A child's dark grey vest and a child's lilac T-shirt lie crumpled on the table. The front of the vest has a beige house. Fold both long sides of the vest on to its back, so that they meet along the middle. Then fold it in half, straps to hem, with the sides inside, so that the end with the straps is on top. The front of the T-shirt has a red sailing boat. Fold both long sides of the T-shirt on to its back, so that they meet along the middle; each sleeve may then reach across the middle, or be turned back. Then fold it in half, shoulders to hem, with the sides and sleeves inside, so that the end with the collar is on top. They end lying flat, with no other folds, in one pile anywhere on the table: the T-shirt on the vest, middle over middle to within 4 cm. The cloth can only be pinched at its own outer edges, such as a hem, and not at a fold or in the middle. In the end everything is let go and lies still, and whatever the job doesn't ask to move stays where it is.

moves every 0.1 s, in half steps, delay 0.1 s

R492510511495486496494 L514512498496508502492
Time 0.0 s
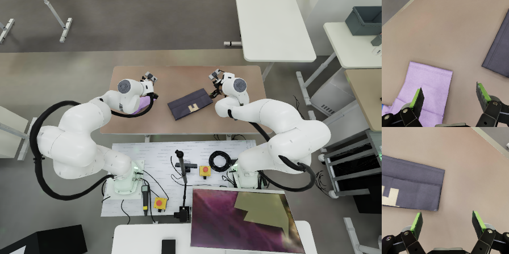C566 R547751433479583552576480562088e601650306 L438753432517585550584514448089e392649304

R484520521492470494494 L528524496492518501492
R480524533490464493490 L537532498489520502486
R483522532490466493495 L533528500490520503492
R481520525490466493490 L534526498490520503486
R481520528489464494494 L535526497490520500492
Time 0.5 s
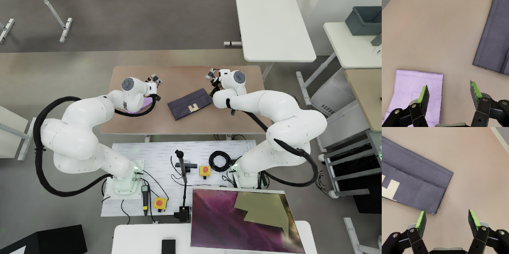C566 R543756438473588540555480581076e601650318 L445759431521589541575512434072e393649311

R481522531490466493489 L533530500489520502486
R480522530490466493494 L534530498490520503492
R479522527490466493489 L536526499490520503486
R481522528489466494494 L534526498490520500492
R484522531490466493489 L534526498490522500486
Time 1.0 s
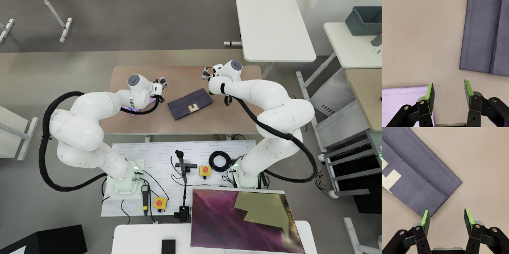C566 R539762445470593523525485596061e593652331 L454767429526593528561507421051e396650320

R480522530490464493495 L537524498491522498492
R481520528490466493490 L540524497491520498486
R481518531490466493495 L537522498491520498492
R481516531490464497489 L522514501496512499493
R479518531490464503493 L509504502
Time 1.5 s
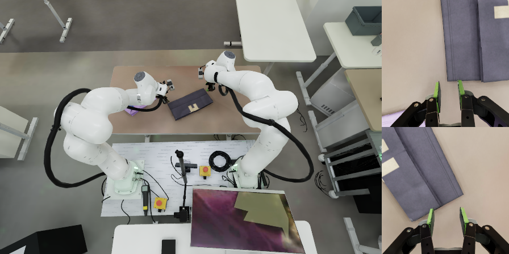C566 R534768452472596505492492599048e584657344 L463773428530594516545500411032e403651327

R489508522494480505494
R489506517495484504495
R486504512495478504495
R484510521495478504500
R494508518498488503500
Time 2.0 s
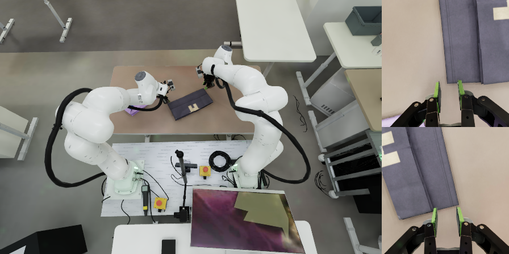C566 R531771456470595493471498596036e579662353 L463773428530594515545500410032e403651328

R493502510498492503494
R492500507496488502494
R492504511496486502495
R492508514496486502500
R492504511498488503500
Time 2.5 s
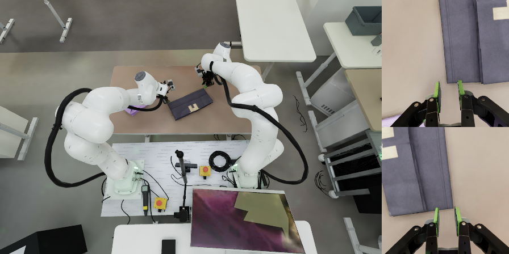C566 R529773459470594487460500592030e577667359 L463773428530594515545500410032e403651328

R494502511498490503500
R495500506
R499498502
hold
hold
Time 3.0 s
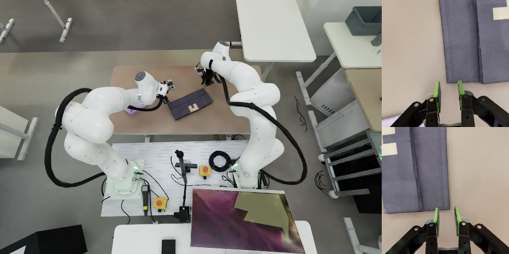C566 R528774461469594484455500589030e576669362 L463773428530594515545500410032e403651328

hold
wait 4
R494514498 L505516504
R491526496501498498500 L510528507498502499500
R490530497 L513534510
R494522501 L510520510
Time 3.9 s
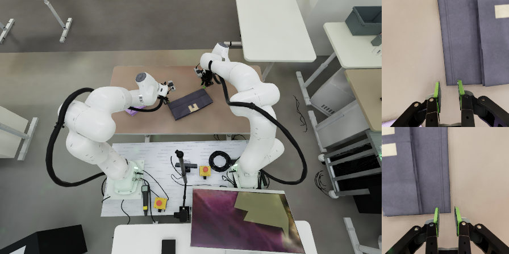C566 R527776460469594484455500589030e576670362 L464777429531594515544500410032e405652330

R496514502 L508512506
R496514502 L505514504
R493518500 L506518505
R494516501 L508516506
R494514501 L506514505
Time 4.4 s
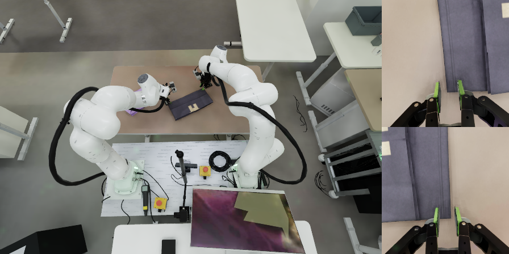C566 R526780459470594484455500589030e575671363 L465781430531594515544499410032e409653333

R494514501 L506514505
R497510500500500500469 L505510504500502500469
R499506502500500500469 L504504505500502500469
R500502503500500500472 L500500503500500500472
R500502503500500500482 L502502501500500500483
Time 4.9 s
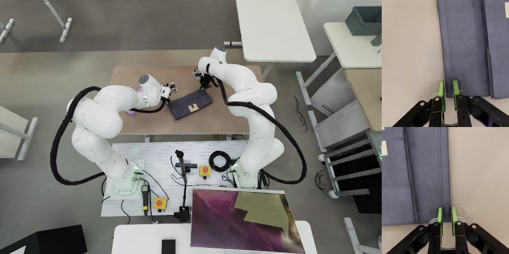C566 R525782459470594484455500589011e574671364 L466783430531594515543500410012e410654334

R499502502500500500488 L502502501500500500489
R499502502500500500488 L502502501500500500489
R499502502500500500488 L499502502500500500489
hold
R507456510 L504454511
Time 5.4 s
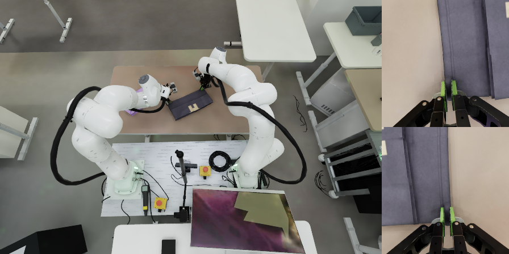C566 R525783459470594484455500589011e575671364 L466783430531594515543500410012e410654334

R514410521500502500490 L510408523
R523378523498504499490 L509378524
R524386518498506499490 L504388521498502503490
R522402524 L509402527
R524402531501504498490 L515398534499502502490
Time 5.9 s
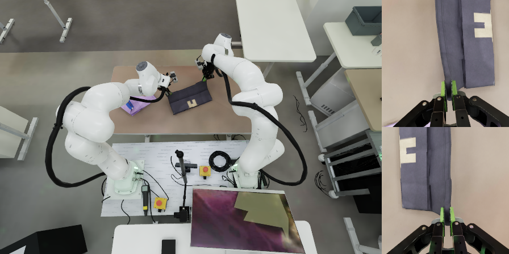C566 R529759464469594485457500590011e579668361 L469759436531594515542500409012e404652329

R534402538504506501490 L516402548497506500490
R537408543510508503490 L520408556497506500490
R542416547512508504490 L528416566499506502490
R541418549512506504490 L531420569499508502490
R541418551511506506490 L530420570499508502490
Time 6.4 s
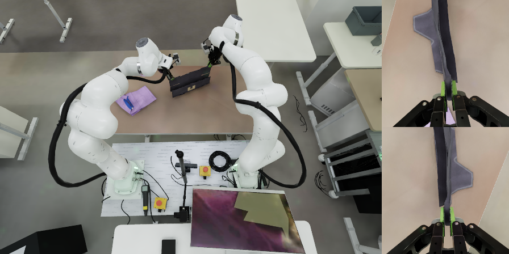C566 R538735476466594495462492592011e583667362 L475735450532594513538500407012e407654333

R542420554512508504490 L528418572499506502490
R542420554512508504490 L530418570499506502490
R540420553512506504490 L531416569497508500490
R538420549514506505490 L528418566503508502490
R538422546515506507490 L527420563509506504490
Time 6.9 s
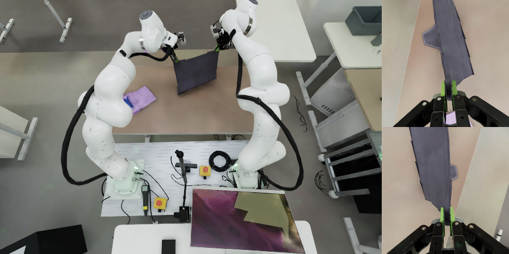C566 R550711491461592510470477593011e587669366 L484712470533594512531501405012e417662349

R531430539518506506490 L526426552522504507490
R528436536521506506490 L520432546532504511490
R525440534521506506490 L519438542538504513490
R524438531521504506490 L520438540538504513490
R527438528521504506490 L517438541537502511490
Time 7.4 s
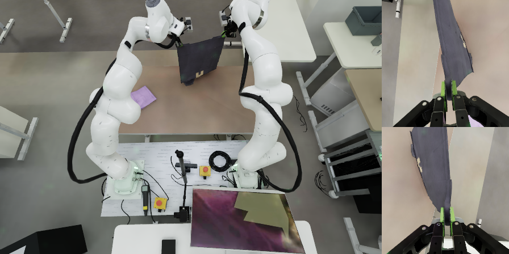C566 R557695500458587526475461589011e591670367 L490695481527590533525527407012e422668355

R524440528522506507490 L516438542537502511490
R515446519518504506490 L511446528528502509490
R510452510514502505490 L506450515520500507490
R505454504510500503490 L497452508515498504490
R502452501512500504490 L498450503515498504490
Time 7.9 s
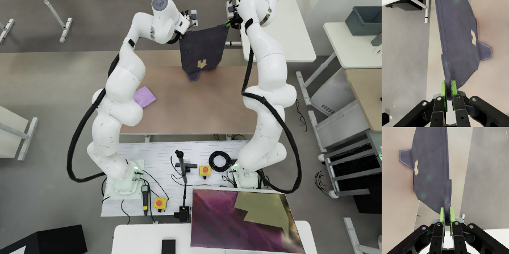C566 R561681505455579541480446582011e593667365 L494681489522581555520551417012e425668353

R500450497512500504490 L497454498514500505490
R501454498510500503490 L495452496514498505490
R501454498510500503490 L497452498515498504490
R501452498510500503490 L496452499515498504490
R501472498506500502490 L496472499509498502490
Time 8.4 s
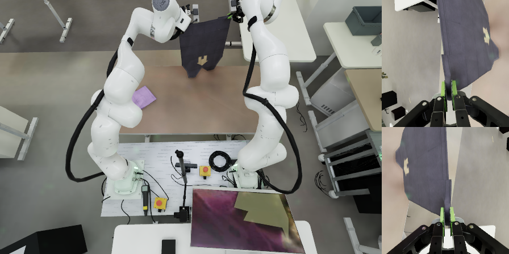C566 R561669505453574549481438576011e593666362 L494668489520573565518562424012e425666351

R501492498 L496492499
R502504501 L496502499
L497498500
L496496499
hold
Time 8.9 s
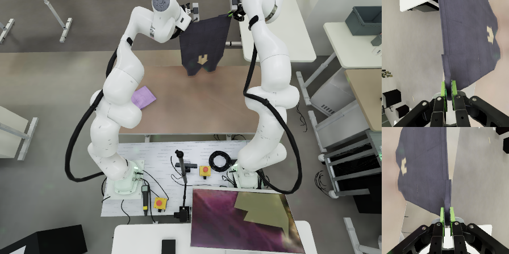C566 R561667505452573550481437575011e594665362 L494666489519572567518564426012e424666350

hold
hold
hold
hold
hold
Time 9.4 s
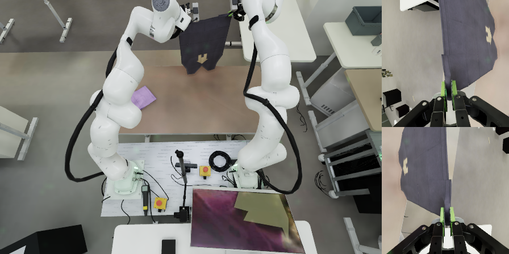C566 R561666505452572550481436575011e594665362 L494666489519572567519564426012e424666350

hold
hold
hold
hold
hold
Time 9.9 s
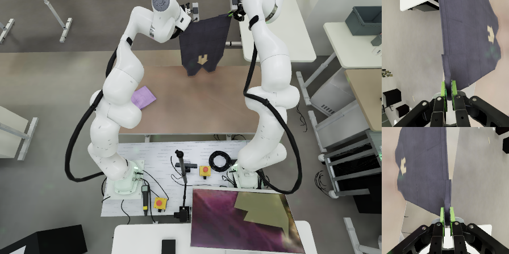C566 R561666505452572550481436575011e594665362 L494666489519572567519564426012e424666350

hold
hold
hold
hold
hold
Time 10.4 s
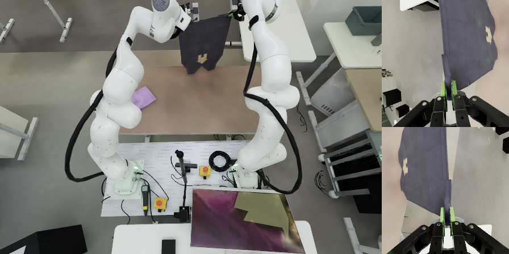C566 R561666505452572550481436575011e594665362 L494666489519572567519564426012e424666350

hold
hold
hold
hold
hold
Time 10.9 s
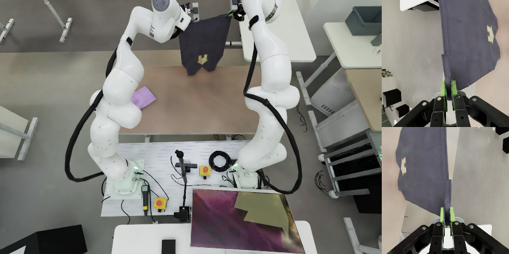C566 R561666505452572550481436575011e594665362 L494666489519572567519564426012e424666350

hold
hold
hold
hold
hold
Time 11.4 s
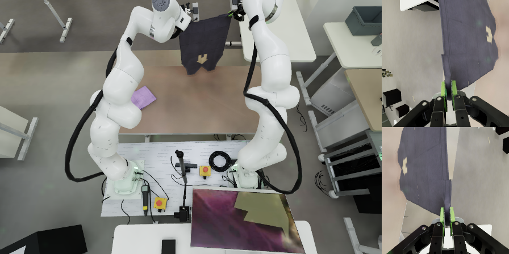C566 R561666505452572550481436575011e594665362 L494666489519572567519564426012e424666350

hold
hold
hold
hold
hold
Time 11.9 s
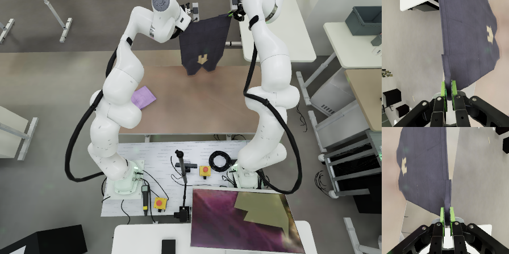C566 R561666505452572550481436575011e594665361 L494666489519572567519564426012e424665349

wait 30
R505514476490500497490 L507514475488500499490
R512528451479500494490 L513528450476500495490
R516536437472500494490 L516536437470502493490
R515536441472500494490 L512536444472502491490
R513542447470500493490 L513542450469502491490
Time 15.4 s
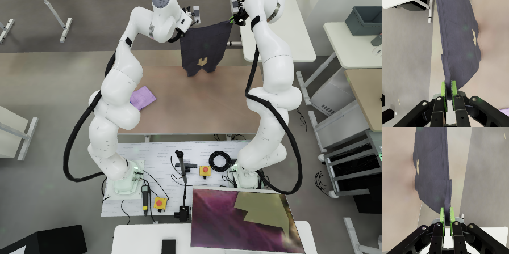C566 R563672496455581538480449584011e594663359 L496672479521581554521551416012e423664348

R513542450472500491490 L516542449469500491490
R515542451473500492490 L515542451469500491490
R515544451475500493490 L515544454470502493490
R514540448473500492490 L516540449469502491490
R515532441472500494490 L517532445469500491490
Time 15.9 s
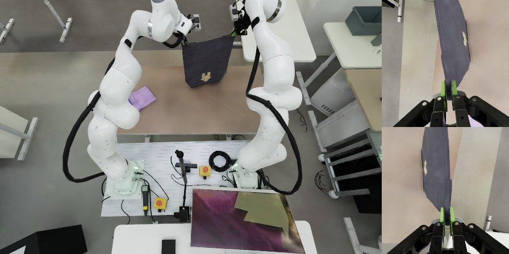C566 R567684482461591516477473594011e595663359 L499684465527592529523524406012e423664348

R516526439472500494490 L518526441470500493490
R518526441472500494490 L516526442470500493490
R514534445482500494490 L517532445480500493490
R512540451490500497490 L513538450491502496490
R512548448 L514544448
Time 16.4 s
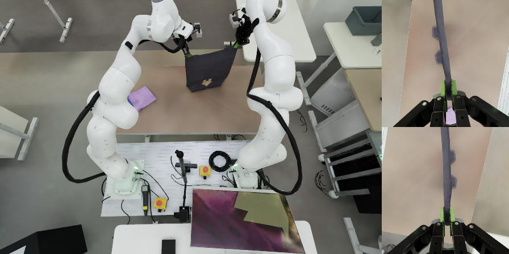C566 R571692467466594496477495597011e596662357 L503692450533594508524500403012e421663347

R513548450 L512548451
R514550452498500499490 L511550456
R512550451 L511550456
R512548454498498499490 L512546454
R512548454497500500490 L512548454
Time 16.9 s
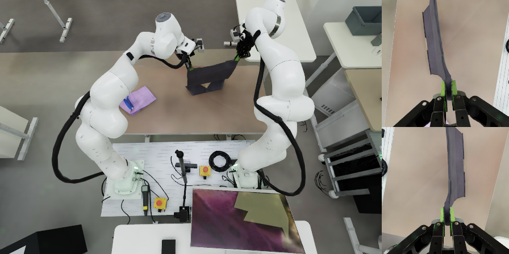C566 R574704454467594493476499597011e598654340 L506704437533594507523499403012e415656336

R511548453 L512546454
R512548454 L512546454
R512544451504498501490 L512544454506498499490
R512542448507500500490 L512544451509498502490
R512542448509500502490 L512542448509500502490
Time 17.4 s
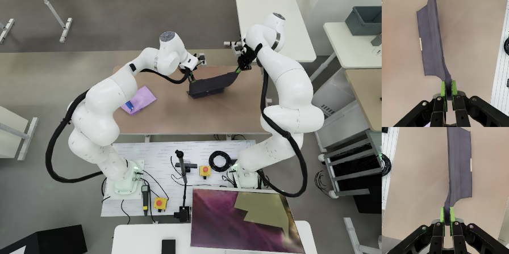C566 R577716442467594493476499597011e601651327 L510716425532594509524501403012e410653328

R513544447508500503490 L513540450509500502490
R514544448508500503490 L512540454510500500490
R515544451509500502490 L513542450510500500490
R513542450509500502490 L512542451507500500490
R513542450508500503490 L511540453507498500490
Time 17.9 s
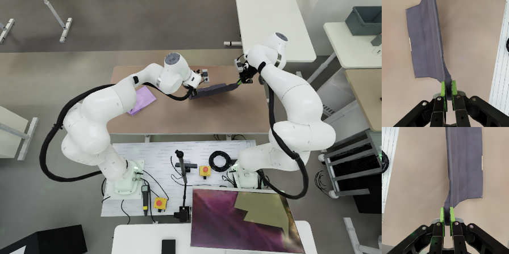C566 R580727428465594499476492597011e605650309 L513727411531594515523508403012e405650321

R513542450508500503490 L514540452507498500490
R513542450508500503490 L513540450509500502490
R514542448509500502490 L512542451509500502490
R516540449509502502490 L514540452509500502490
R515542451508502503490 L514540452507500500490
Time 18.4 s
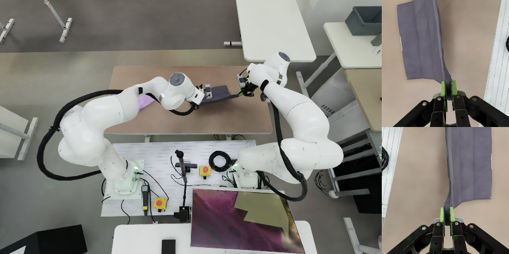C566 R583738415464593506476485596011e608653293 L516739398529593521523515404012e403650317

R513542450508500503490 L514540452507498500490
R514544452506500502490 L512542454507498500490
R512544454 L512544454509500502490
R512550461497500500490 L512550461507500500490
R510556467493500500490 L510556470506500499490
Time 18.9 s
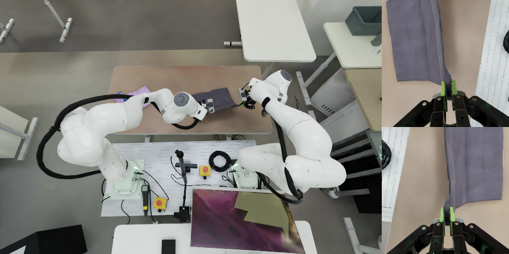C566 R587751401463592509477481595011e610658280 L519751384528592528523522405012e404650315

R509552474493500500490 L511554476506500499490
R507544480494500498490 L510544480
R507534485 L509532484
R503518492497500500490 L505518494503500500490
R504516495497500500490 L505516496
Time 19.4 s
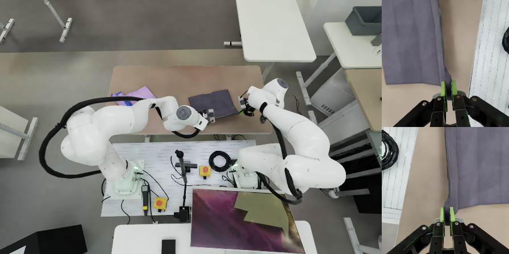C566 R588762395464593505476486596011e610658280 L520762378527591530523524406012e408650316

R505514494 L506516492
R504518491496500499490 L506520492
R505514494 L506516495
R502512497 L505510496503498500490
R502514497497500500490 L505512494
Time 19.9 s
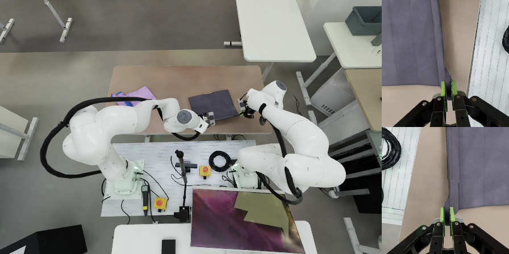C566 R588765393465594502476489596011e610658281 L521766377527591531523525406012e410651317

R504514495 L505512494
R504512498 L505512496
R503506500 L504506501
R501504498 L504502501
L503500502
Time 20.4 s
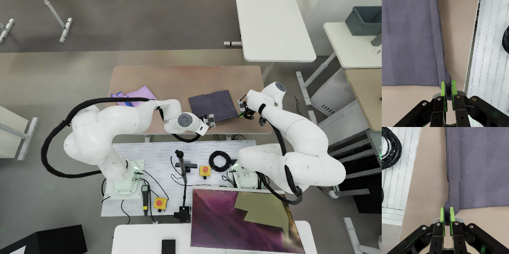C566 R589768393465594502476489596011e610657282 L521768375527591532523526406012e411651318

hold
hold
hold
hold
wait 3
R493466530493500500490 L493472525490500497490
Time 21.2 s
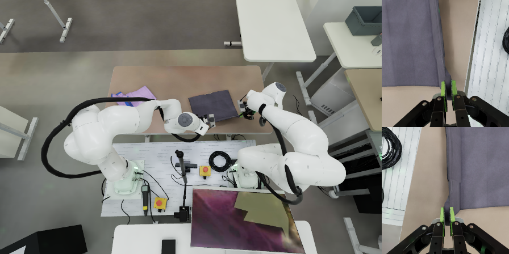C566 R589768392465594501476489597011e610657283 L521768375527591532523526406012e411651318

R493466530493500500490 L493466530487500498490
R487440553491500498490 L484440551478502496490
R484430561491500498490 L483432552472502494490
R478408579487500498490 L483416572464502491490
R476414587488500499490 L478424579475502496490
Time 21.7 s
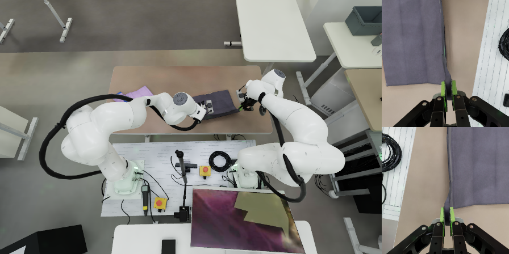C566 R586756403466594494476497597011e609653293 L519755388532593517525509404012e408651318

R481426588 L485432576487504498490
R480436575 L486446568
R482446564 L486458558
R482456559 L488464552
R484456561 L490464553
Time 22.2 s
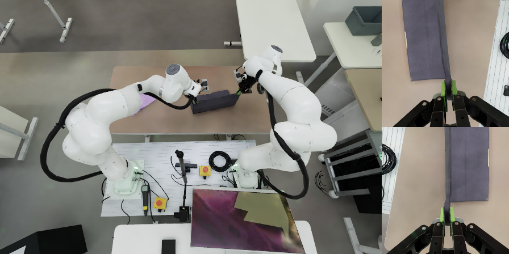C566 R582741422467594491476501597011e605650311 L514740406533594509524500403012e407651322

R484452558 L487462553
R484452558 L488462552
R484452558 L488462552
R482454559 L487464553
R484452558 L488462552
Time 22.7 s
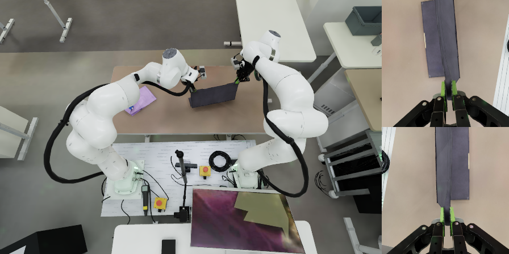C566 R578732437467594491476501597011e602651325 L510730421533594509524501403012e410652327

R484452558 L490462553
R484452558 L490462553
R484452558 L490462553
R484452558 L488462552
R484452558 L488460552
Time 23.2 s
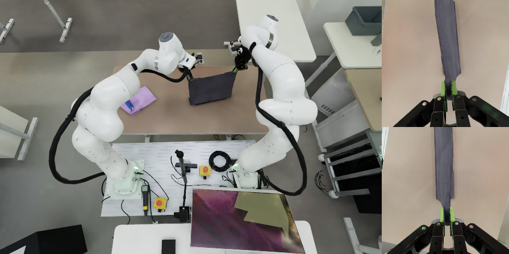C566 R574721454467594491476501597011e597654340 L506720437533594509524500403012e414655335

R484452558 L490462553
R484450558 L489462554
R482444564 L488456562
R480440570 L486450568
R478434579510500503490 L484442573508502503490
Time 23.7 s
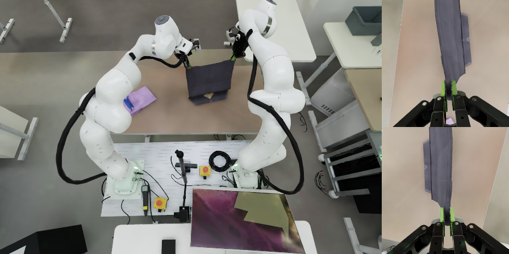C566 R570711470467594491476501597011e594661356 L502710454533594509524500403012e418660344

R478430581521500506490 L485440576519502505490
R479426574533500510490 L486438572530500507490
R478430571537500511490 L484440571533500510490
R480436573540500510490 L486444572536502509490
R478434571537500511490 L486444572534502508490
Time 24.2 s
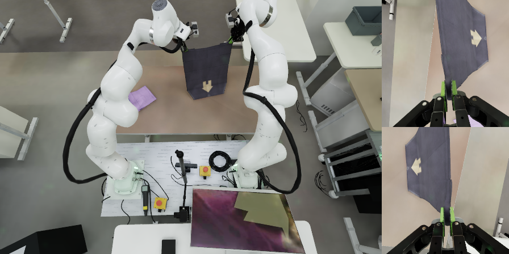C566 R565696491461591517477473593011e593668365 L497694474527591533523527406012e421665351

R478432569537500511490 L484444571534500508490
R479432567539500512490 L484442568536500509490
R485438546531500509490 L493446545528502509490
R490444523521500506490 L496452525521502506490
R493440502514498505490 L500452507515500504490
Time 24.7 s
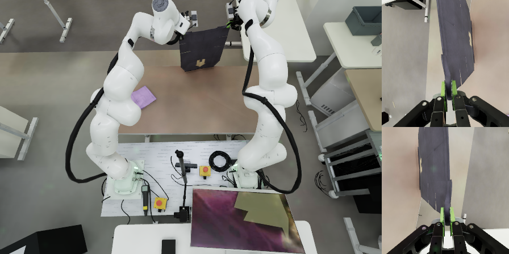C566 R562684505456580540480447583011e593667364 L494682488522581555520551416012e423667353

R496438499514498505490 L500450500515500504490
R499440494512498504490 L500452493515500504490
R499438494512500504490 L500450493515500504490
R496440495512500504490 L501454496515500504490
R498442496512500504490 L501454496515500504490
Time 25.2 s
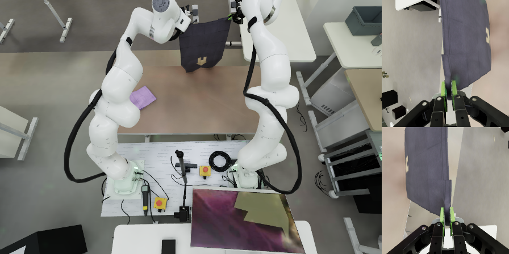C566 R562671506453574548481439577011e594665362 L494669489519573566519563425012e423666351

R496460495508500503490 L500472497509500502490
R496478495 L499492494
R497490498
R497488498
R498486496
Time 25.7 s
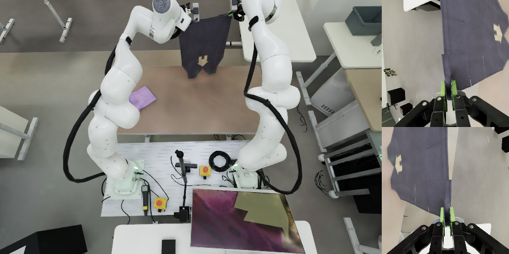C566 R562666506453572551482436574011e594665361 L494665489518570569518567428012e423665349

R498486496
R498490496
R498496499
R498498499
hold
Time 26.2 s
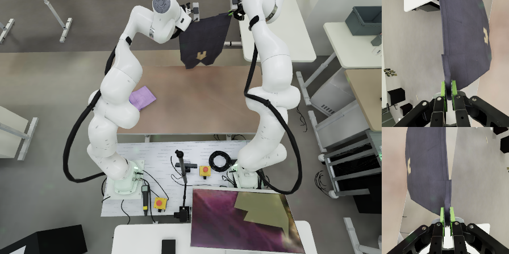C566 R561665505452571551482435574011e594664361 L494664488518570569518567428012e423665349

hold
hold
hold
hold
hold
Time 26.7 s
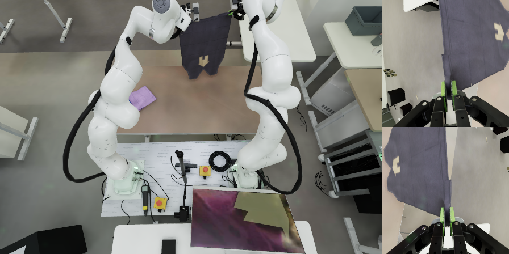C566 R561665505452571551482435574011e594664361 L494664488518570569518567428012e423665349

hold
hold
hold
hold
hold
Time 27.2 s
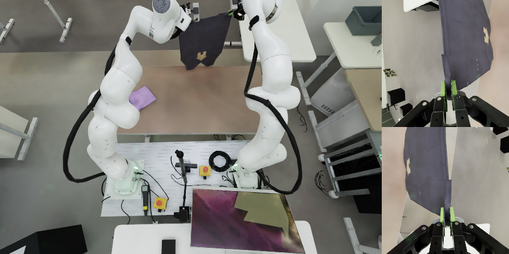C566 R561665505452571551482435574011e594664361 L494664488518570569518567428012e423665349

hold
hold
hold
hold
hold
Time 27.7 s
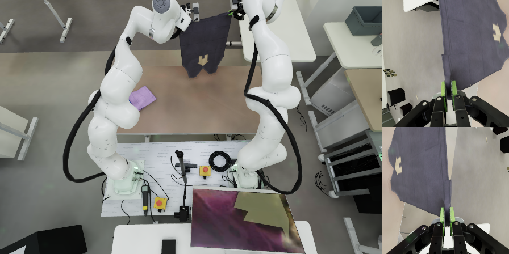C566 R561665505452571551482435574011e594664361 L494664488518570569518567428012e423664349

hold
hold
hold
hold
hold
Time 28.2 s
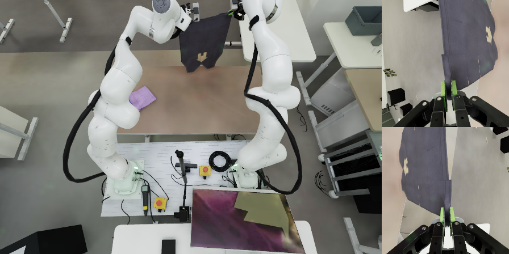C566 R561665505452571551482435574011e594664361 L494664488518570569518567428012e423664349

hold
hold
hold
hold
hold
